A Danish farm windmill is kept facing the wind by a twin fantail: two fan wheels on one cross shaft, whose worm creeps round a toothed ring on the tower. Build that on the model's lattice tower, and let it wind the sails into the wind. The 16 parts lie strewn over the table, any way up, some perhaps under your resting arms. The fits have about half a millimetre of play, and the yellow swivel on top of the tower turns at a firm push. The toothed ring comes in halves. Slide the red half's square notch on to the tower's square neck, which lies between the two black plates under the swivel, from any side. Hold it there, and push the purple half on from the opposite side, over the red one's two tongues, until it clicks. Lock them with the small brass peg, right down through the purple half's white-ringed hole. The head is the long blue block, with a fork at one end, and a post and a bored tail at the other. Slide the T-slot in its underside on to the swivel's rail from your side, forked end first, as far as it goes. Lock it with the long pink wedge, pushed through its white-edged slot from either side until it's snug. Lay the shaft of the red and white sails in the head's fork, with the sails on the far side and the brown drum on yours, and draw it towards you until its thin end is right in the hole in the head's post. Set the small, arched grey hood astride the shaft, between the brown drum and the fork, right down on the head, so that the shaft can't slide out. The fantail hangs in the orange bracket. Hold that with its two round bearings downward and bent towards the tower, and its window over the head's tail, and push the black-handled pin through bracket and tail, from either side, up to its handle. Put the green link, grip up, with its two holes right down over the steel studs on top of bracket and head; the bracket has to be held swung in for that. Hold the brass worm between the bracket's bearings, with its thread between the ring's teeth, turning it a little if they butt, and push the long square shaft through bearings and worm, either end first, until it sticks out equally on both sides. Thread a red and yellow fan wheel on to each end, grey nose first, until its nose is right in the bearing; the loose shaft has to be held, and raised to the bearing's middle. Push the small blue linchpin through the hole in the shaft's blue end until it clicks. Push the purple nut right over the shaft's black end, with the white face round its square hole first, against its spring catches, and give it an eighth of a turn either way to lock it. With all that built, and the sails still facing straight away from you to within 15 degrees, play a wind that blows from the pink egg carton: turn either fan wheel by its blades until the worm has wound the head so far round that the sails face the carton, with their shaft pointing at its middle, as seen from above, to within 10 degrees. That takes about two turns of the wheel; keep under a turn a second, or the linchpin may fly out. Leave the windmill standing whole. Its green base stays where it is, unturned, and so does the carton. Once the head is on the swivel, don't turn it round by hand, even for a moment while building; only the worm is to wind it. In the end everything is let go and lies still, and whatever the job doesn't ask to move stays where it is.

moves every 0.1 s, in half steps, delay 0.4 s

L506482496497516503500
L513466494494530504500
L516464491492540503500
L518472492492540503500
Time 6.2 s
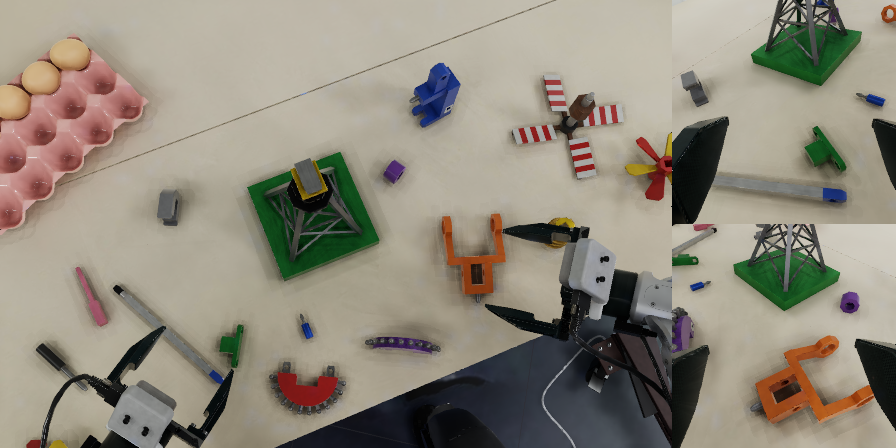C574 R540686293409531527528497596082e591668235 L461688271547529583584513448082e463671194

L517488489490540503500
L517498489489542502500
L515506489490542503500
L515510489490542505500
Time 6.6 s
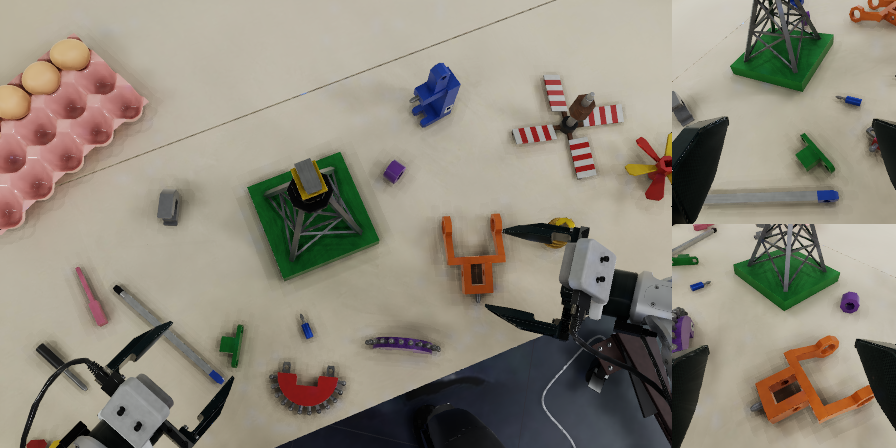C574 R540686293409531527528497596082e591668235 L463683270560534573573514433082e458668197

L514516486489542506482
L512522485488542508482e479478539
L511528487488540508490e482478542
L514528486490540505500
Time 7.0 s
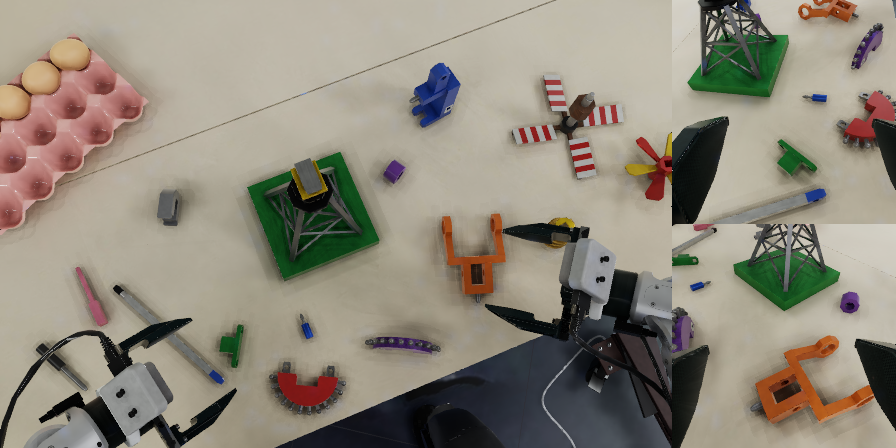C574 R540686293409531527528497596082e591668235 L467683269576538553553511416082e454666203

L515534489490542503500
L513540488490542505500
L511548487490536505500
L509550486490528503500
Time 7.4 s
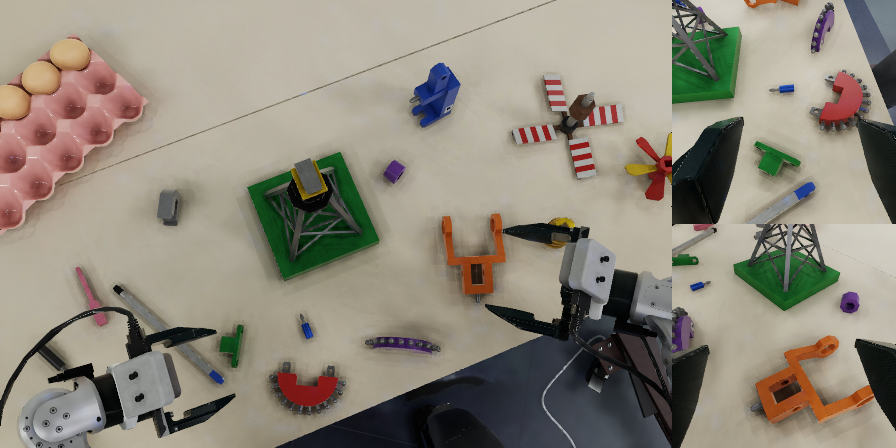C574 R540686293409531527528497596082e591668235 L470687267585546526526507404064e451662213

L507546488493522502500
L505536491496516500500
L507528494496510500500
L508520497
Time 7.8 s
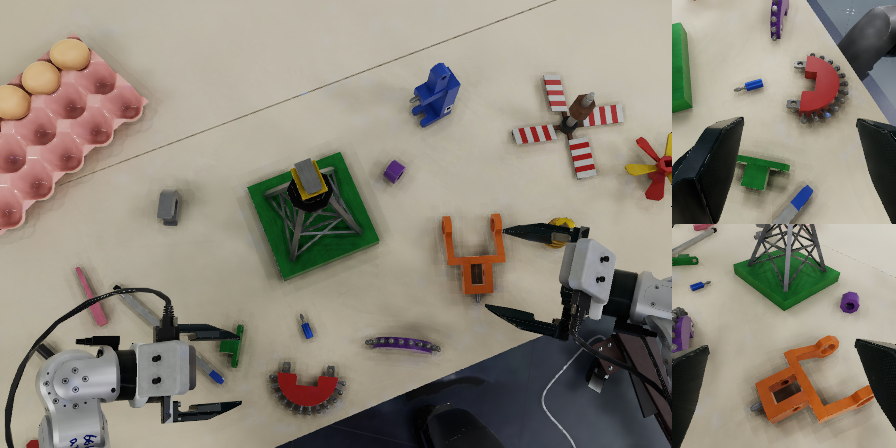C574 R540686293409531527528497596082e591668235 L472693266587549505504503400064e450659221

L508514501
L507508505502500501500
L509510505
L507510505499502502500
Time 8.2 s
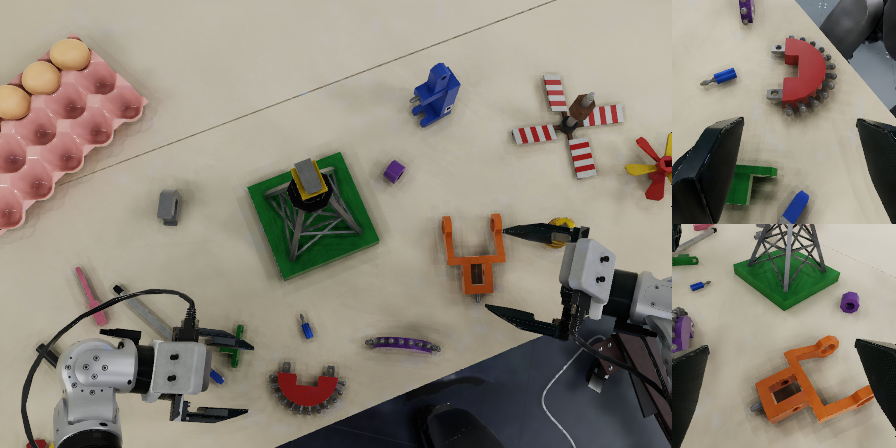C574 R540686293409531527528497596082e591668235 L474700264587549493493500400064e451658228

L505508504e501494513
L499504504e500490511
L495498507
L493498508
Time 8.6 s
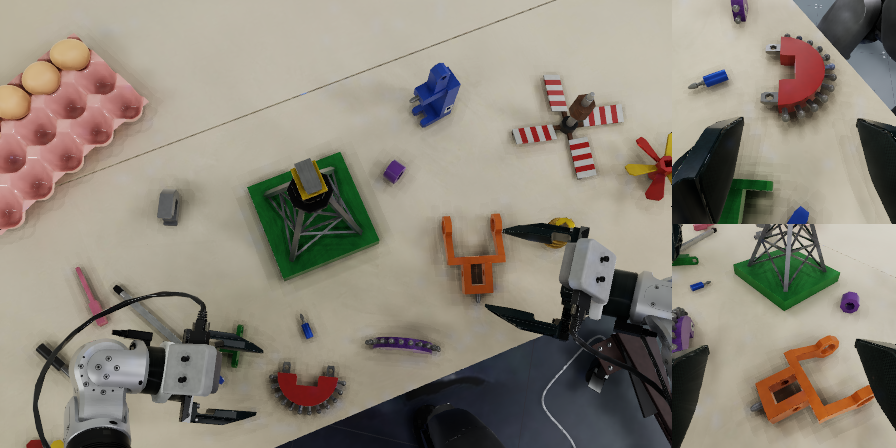C574 R540686293409531527528497596082e591668235 L476702263587549492491499400064e452659229

L492496510503496503500
L492494510504496501500
L495496507
L499498504
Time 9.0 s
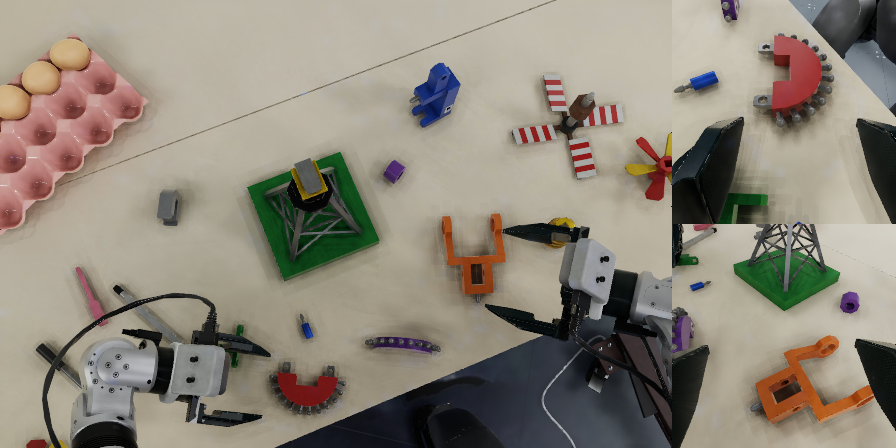C574 R540686293409531527528497596082e591668235 L478703263587549489489498401064e452658231

hold
hold
hold
L513506501
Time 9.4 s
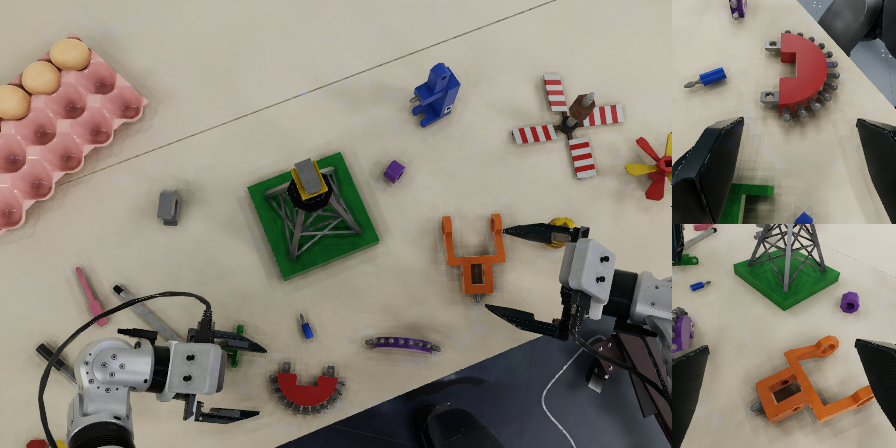C574 R540686293409531527528497596082e591668235 L477703264586550492491499400064e452658231

L522510500
L525514497
L520512493
L514512492
L514514492
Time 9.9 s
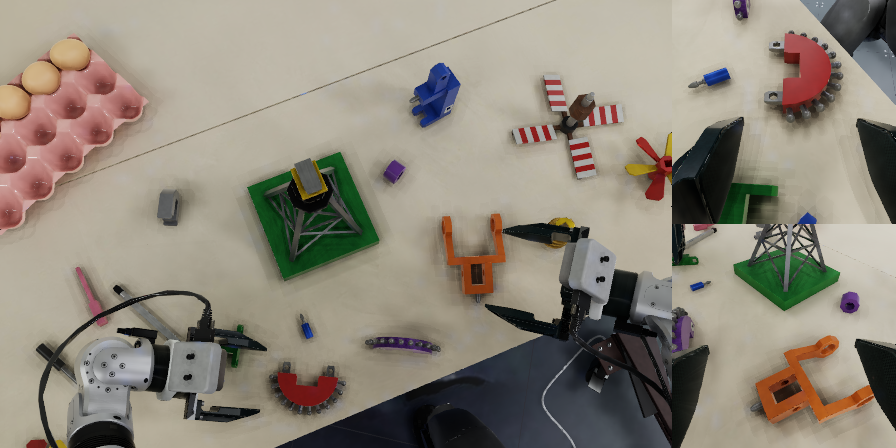C574 R540686293409531527528497596082e591668235 L478703264587549493492500400064e452658231

L512514492
L514514492
L514512492
L511512494
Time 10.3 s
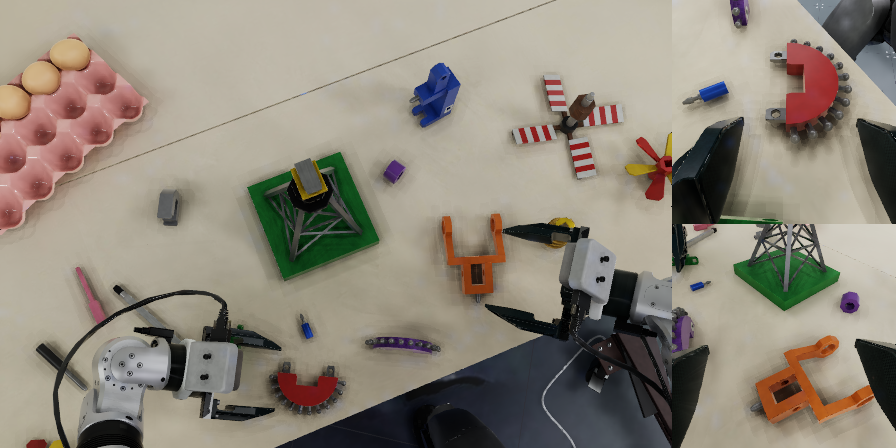C574 R540686293409531527528497596082e591668235 L481704264587549492491501400064e452658231

L509510493
L505508493e499494504
L503506493497500501460e499494504
L501502496498500499460
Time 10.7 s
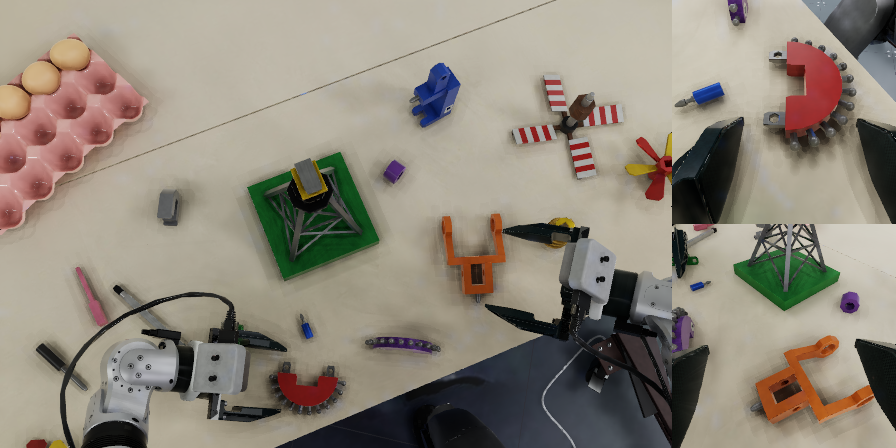C574 R540686293409531527528497596082e591668235 L483705264587550493491500400064e452659231

L499502497497498501460
L499502497499500502460
L501502498499500502460
L499502497499500502460
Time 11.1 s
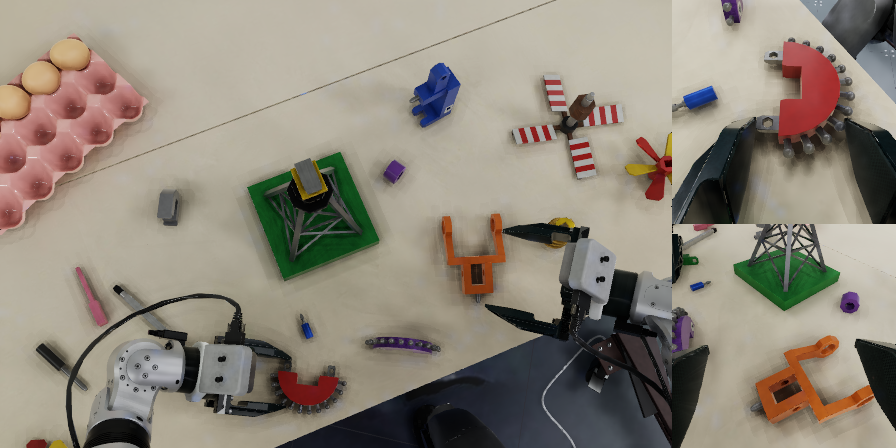C574 R540686293409531527528497596082e591668235 L484706264586550492491500400049e452658231

hold
hold
hold
hold
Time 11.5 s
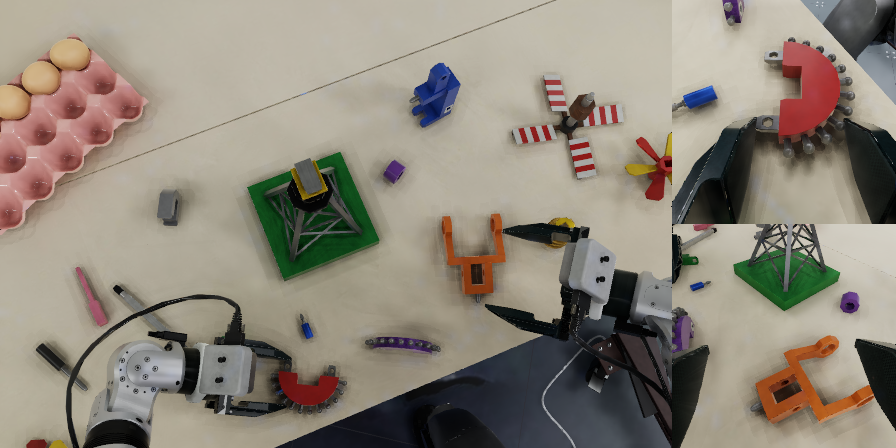C574 R540686293409531527528497596082e591668235 L484706264586550492491500400049e452658231

L498476499
L500452500
L525434512505488491490
L555432525509476482490
L567442532510468478490
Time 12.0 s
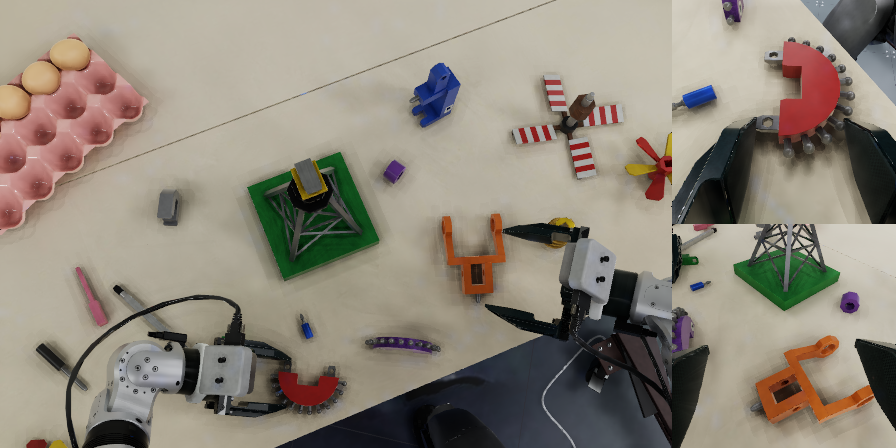C574 R540686293409531527528497596082e591668235 L484706263586550492491499400049e451657230

L569450537513464477490
L563458543512462479490
L556460545510460478490
L549464546508458479490
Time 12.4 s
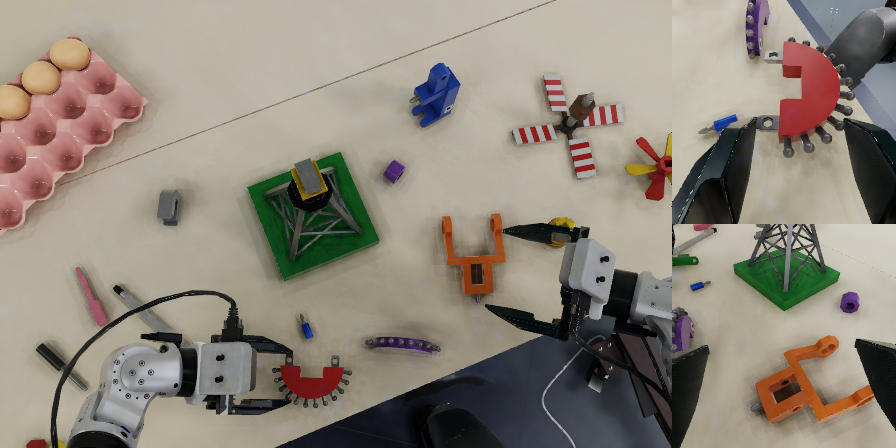C574 R540686293409531527528497596082e591668235 L487697265588548502501502400049e447650227

L542464548505458481490
L535466550505458482490
L533468549503458482490
L533468549503458482490
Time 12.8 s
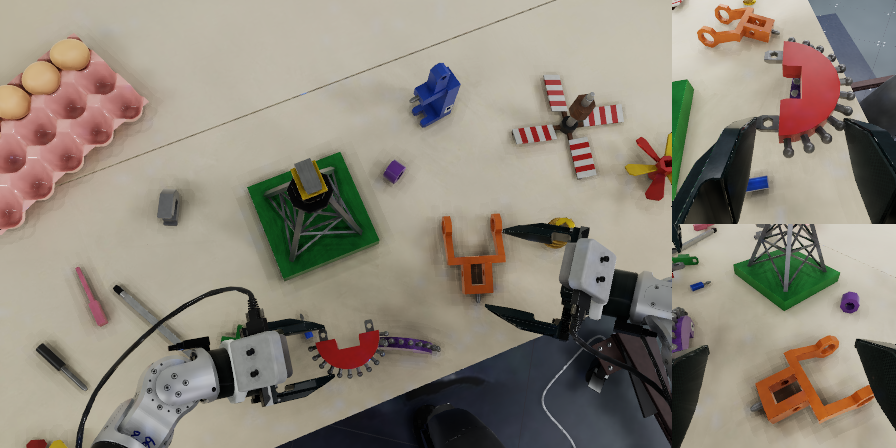C574 R540686293409531527528497596082e591668235 L498691273588537528527506404049e446649225

L528468549503458482490
L526470549501458481490e514530508
L525472548501458481490e517534511
L519470550500456483490
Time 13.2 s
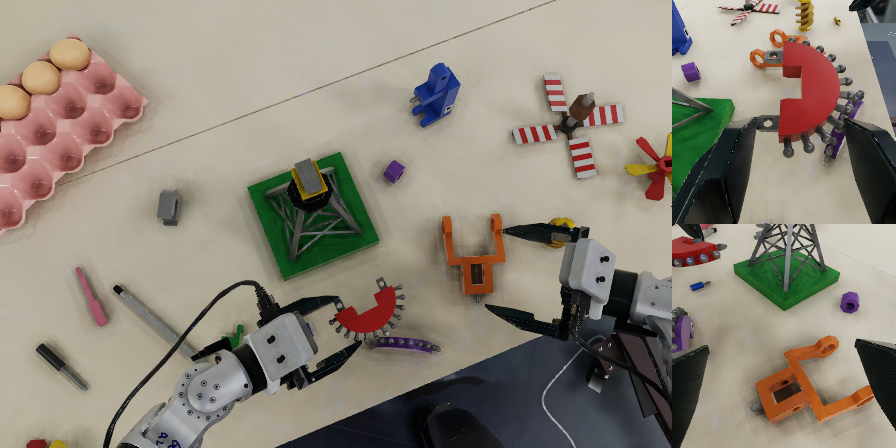C574 R540686293409531527528497596082e591668235 L502687280582531548549505413049e446650225

L516468549501456485490
L515472544499458487490
L514472542499458487490
L513476539496458488490
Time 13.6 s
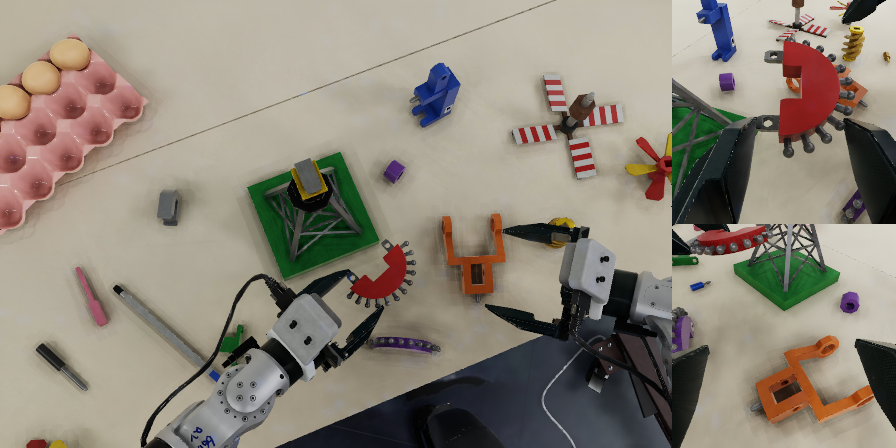C574 R540686293409531527528497596082e591668235 L506684288569525568570500428049e449654227

L510478536495458490490
L507480533493458491490
L504482529492456493490
L501486526490458494490
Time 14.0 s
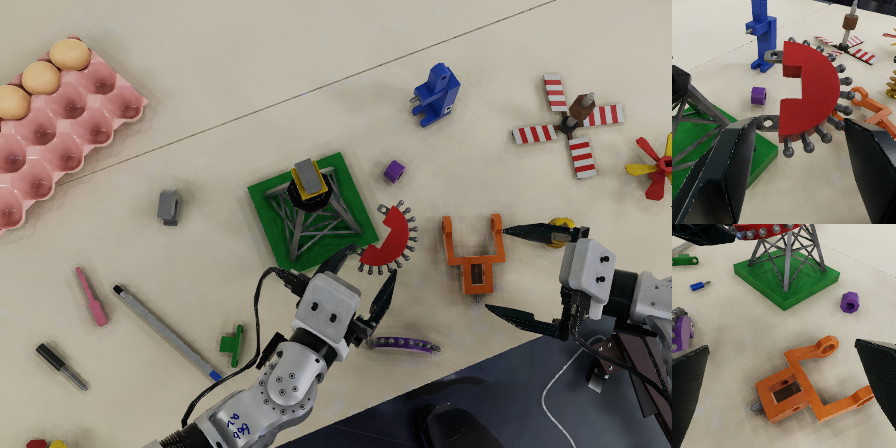C574 R540686293409531527528497596082e591668235 L508682296550524583586494449049e453658232

L496490522489458496490
L493492519486458497490
L494494517484458498490
L493494519484458498490e554514527
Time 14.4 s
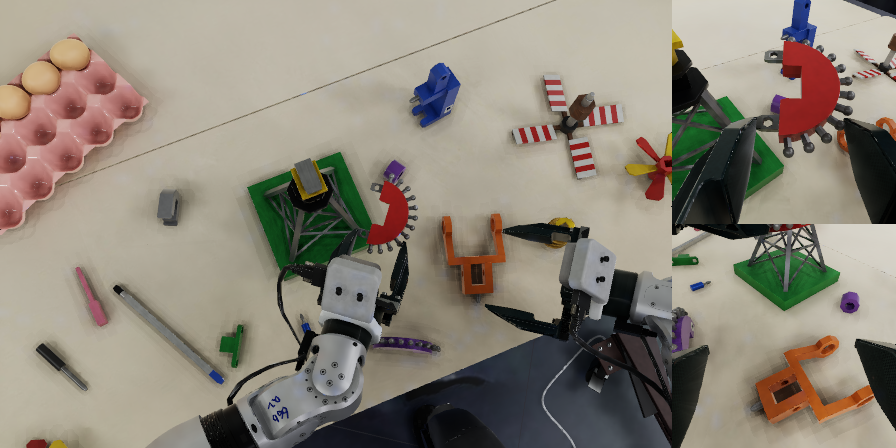C574 R540686293409531527528497596082e591668235 L510680301526528592597489476049e460662238

L491496518483458500490e557512524
L491496524484458502490
L490500531483458504490
L490500537485464507490
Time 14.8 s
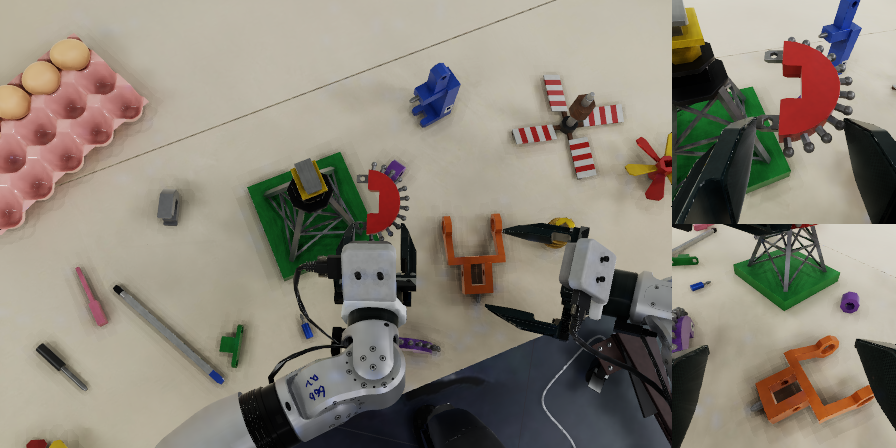C574 R540686293409531527528497596082e591668235 L509680304505536593599489499049e467664243

L489502534485468507490
L489502530486474508490
L497502518490484503490
L492500505496492500490
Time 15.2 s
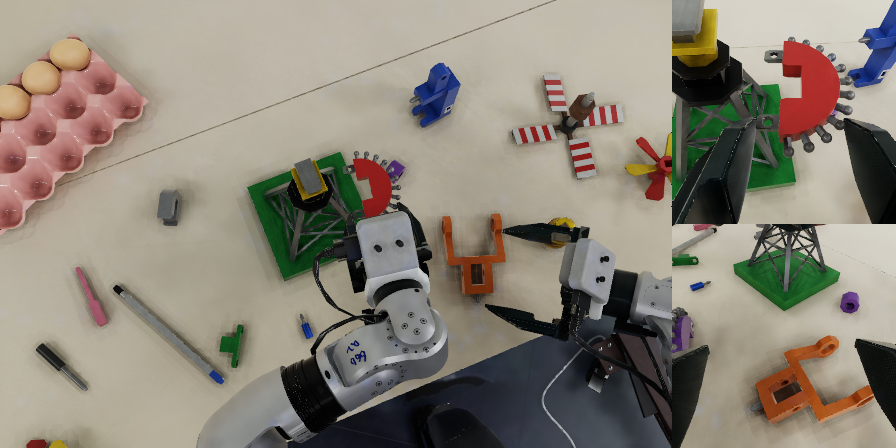C574 R540686293409531527528497596082e591668235 L508680309479545587596495526049e478664249

L493498497
L495494496e497512490
L493494495e497514490
L492490499503500497490
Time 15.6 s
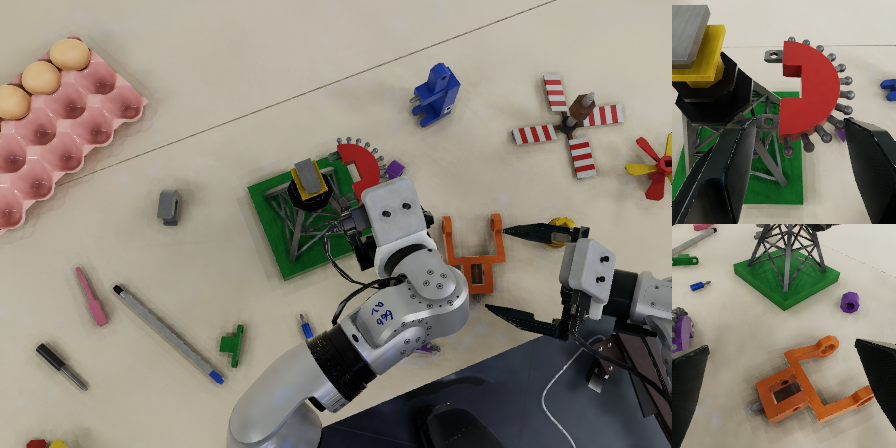C574 R540686293409531527528497596082e591668235 L505681313466550580592502538049e484661252

L496486500
L498490499
L503492499
L503492499
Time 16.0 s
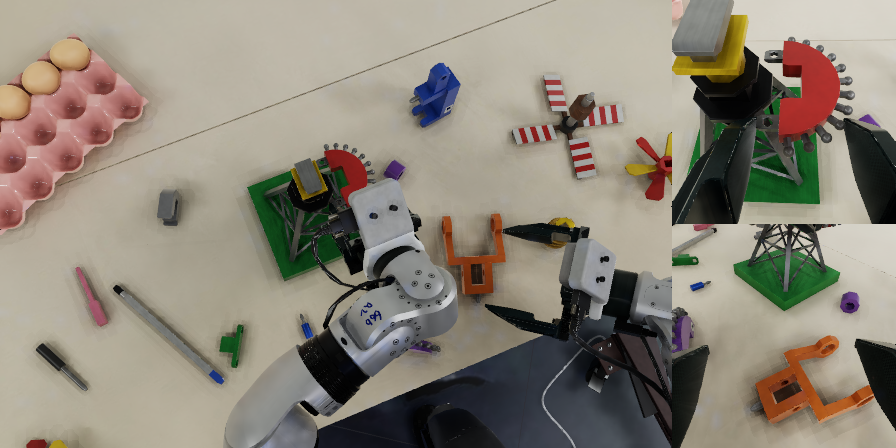C574 R540686293409531527528497596082e591668235 L503682312466551579592502539049e483662251

L504494500
L504494500
L506494500
L506494500
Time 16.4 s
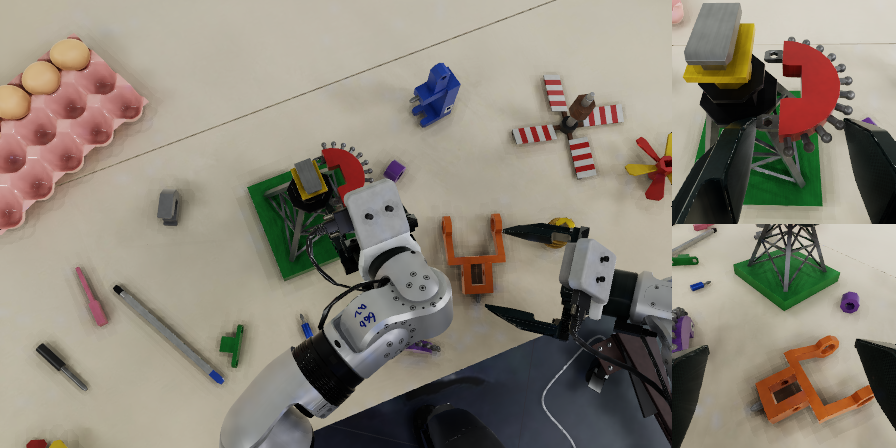C574 R540686293409531527528497596082e591668235 L502681312466550580592502538049e482663251

L504496501
L504498501
L504498501
hold
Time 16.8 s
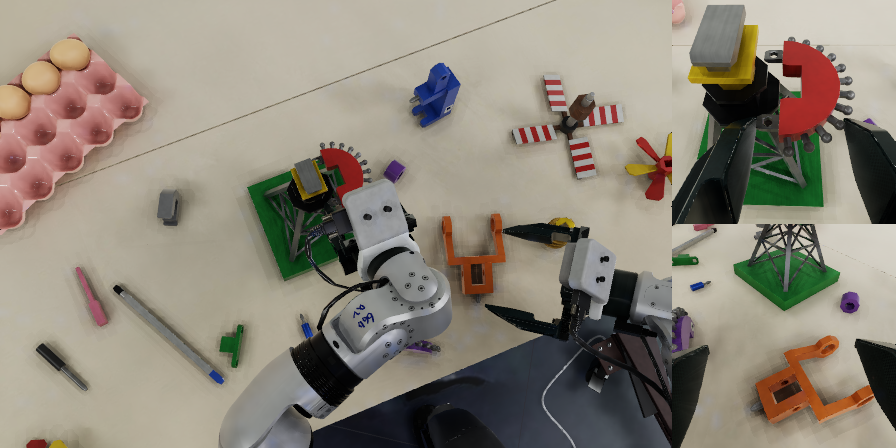C574 R540686293409531527528497596082e591668235 L502681312466550580592501538049e482663250

hold
hold
hold
L496498499499498502490
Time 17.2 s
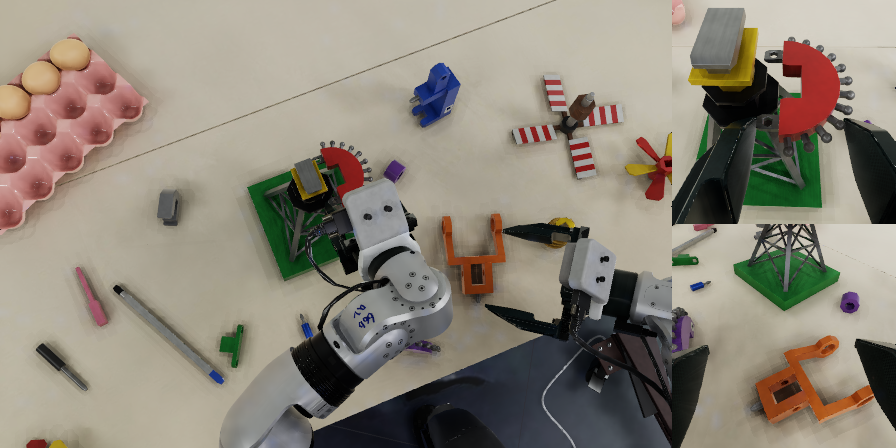C574 R540686293409531527528497596082e591668235 L502681312466550580592500539049e482663250

L494496498
L493498495
L493498495
L493500497
L491504496
L491504496
L493504495e504512491
L493504495e504514491
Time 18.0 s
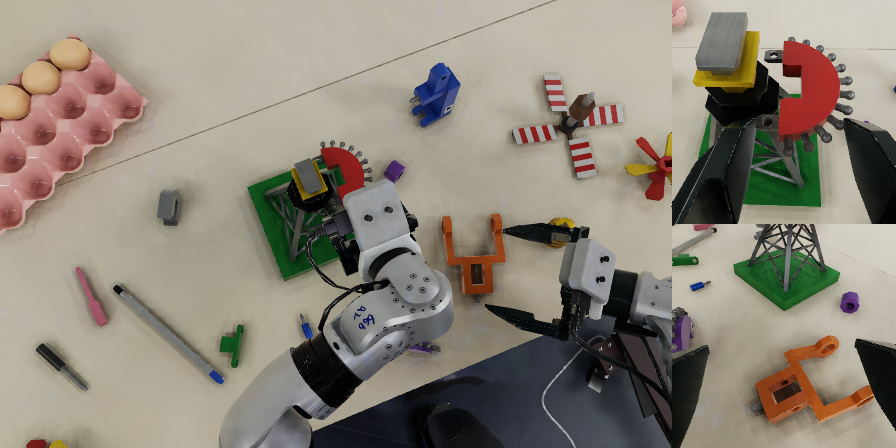C574 R540686293409531527528497596082e591668235 L501680312466549580592500539049e482663250

L492500499
L494500500
hold
hold
